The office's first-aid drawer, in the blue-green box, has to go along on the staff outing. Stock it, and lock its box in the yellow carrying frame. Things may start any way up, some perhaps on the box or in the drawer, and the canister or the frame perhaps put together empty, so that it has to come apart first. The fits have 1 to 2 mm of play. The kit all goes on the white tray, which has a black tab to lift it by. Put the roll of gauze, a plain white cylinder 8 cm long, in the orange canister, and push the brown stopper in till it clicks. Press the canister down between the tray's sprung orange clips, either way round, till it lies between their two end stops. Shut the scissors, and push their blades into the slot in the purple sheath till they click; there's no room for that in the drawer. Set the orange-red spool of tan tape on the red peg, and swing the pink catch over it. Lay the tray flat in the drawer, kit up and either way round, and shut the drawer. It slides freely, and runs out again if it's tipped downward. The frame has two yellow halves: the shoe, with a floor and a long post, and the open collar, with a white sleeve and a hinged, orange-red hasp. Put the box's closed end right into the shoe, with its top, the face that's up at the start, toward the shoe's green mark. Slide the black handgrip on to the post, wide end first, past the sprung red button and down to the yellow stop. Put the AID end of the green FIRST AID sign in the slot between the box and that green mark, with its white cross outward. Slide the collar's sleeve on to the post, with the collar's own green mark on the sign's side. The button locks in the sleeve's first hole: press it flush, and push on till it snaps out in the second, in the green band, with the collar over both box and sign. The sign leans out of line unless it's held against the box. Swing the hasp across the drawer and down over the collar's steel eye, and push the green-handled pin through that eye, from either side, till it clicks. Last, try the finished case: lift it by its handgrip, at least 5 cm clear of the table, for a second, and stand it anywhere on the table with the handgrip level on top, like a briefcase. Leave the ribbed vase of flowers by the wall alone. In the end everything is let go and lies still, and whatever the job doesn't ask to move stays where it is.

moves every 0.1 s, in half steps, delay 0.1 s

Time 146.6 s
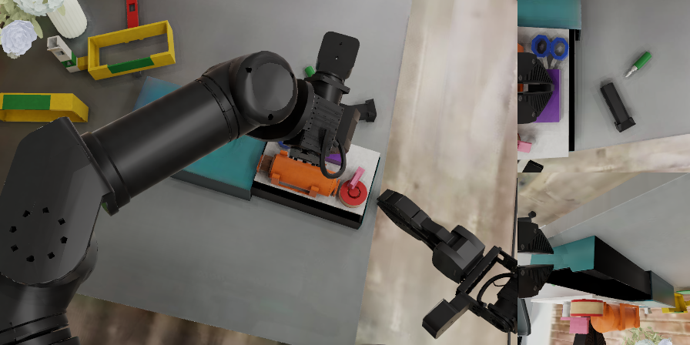C572 R555717311437534570477406526013e653641229 L525697329507598519595500467008e452616272

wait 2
L503508497
L504520495499498502493
L504532495
L503538497
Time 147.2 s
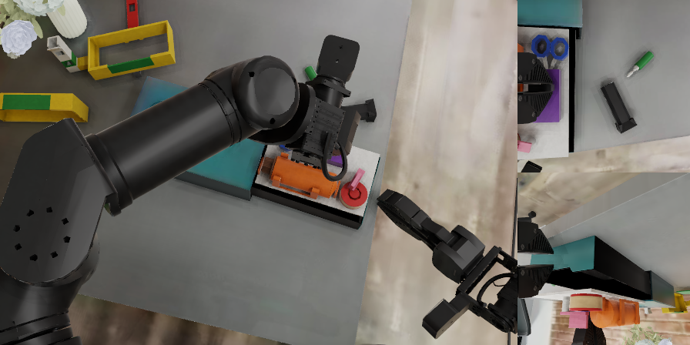C572 R555717311437534570477406526013e653641229 L526700329506598519595500468008e452617272

L501540498
L500540500
L500540500
L500540500
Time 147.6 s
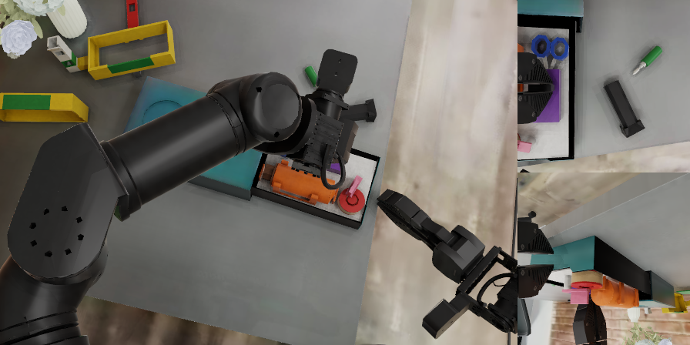C572 R555717311437534570477406526013e653641229 L526708328506598519595501468008e453621272

L490530503
L483520506e490522498
L472508511e482516495
L470502510
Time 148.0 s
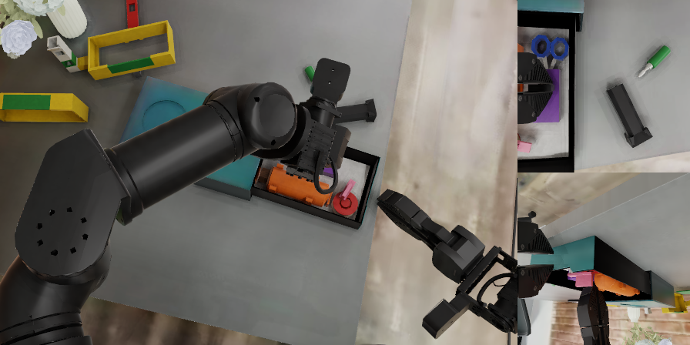C572 R555717311437534570477406526013e653641229 L523714329505598519595501468008e453624272

L477502510
L484506509
L494504504500500500515
L496502500500500500515
